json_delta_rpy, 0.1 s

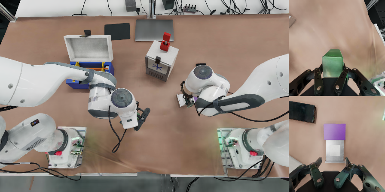R 258 -198 62, 0 0 -100, -98 -20 0, 85. L 134 128 128, 2 2 -100, -86 51 0, 65. Camera -16 32 933, 31 2 -95, 0 -100 -2

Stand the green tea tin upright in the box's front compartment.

{"right": {"grip": 0.99}, "left": {"position": {"x": 8.9, "y": -3.8, "z": 4.6}, "rotation": {"roll": 0.4, "pitch": 0.5, "yaw": 3.8}, "grip": 0.30}}
